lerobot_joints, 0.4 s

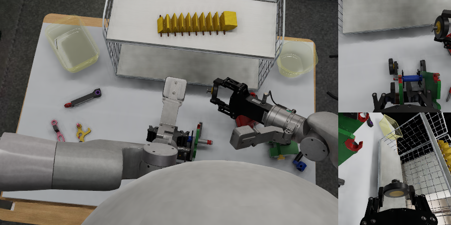R joints 44 35 -97 -57 -9 -34 -20, 464 -47 112, 45 85 -29, 58 -2 82, 47. L joints -47 31 98 -110 -101 -1 75, 351 61 126, 54 -2 -84, -5 -100 -1, 21. Camera 96 34 1021, 32 4 -95, 11 -99 0
{"right_j1.pos": 44.1, "right_j2.pos": 34.9, "right_j3.pos": -97.4, "right_j4.pos": -57.3, "right_j5.pos": -9.3, "right_j6.pos": -33.5, "right_j7.pos": -20.1, "right_grip.pos": 67, "left_j1.pos": -47.2, "left_j2.pos": 31.4, "left_j3.pos": 98.3, "left_j4.pos": -109.5, "left_j5.pos": -100.5, "left_j6.pos": -1.1, "left_j7.pos": 74.6, "left_grip.pos": 29}

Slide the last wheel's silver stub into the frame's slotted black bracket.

{"right_j1.pos": 43.1, "right_j2.pos": 28.3, "right_j3.pos": -98.2, "right_j4.pos": -44.1, "right_j5.pos": -15.0, "right_j6.pos": -40.0, "right_j7.pos": -26.9, "right_grip.pos": 49, "left_j1.pos": -48.9, "left_j2.pos": 31.1, "left_j3.pos": 100.4, "left_j4.pos": -109.5, "left_j5.pos": -101.6, "left_j6.pos": -2.8, "left_j7.pos": 74.2, "left_grip.pos": 28}
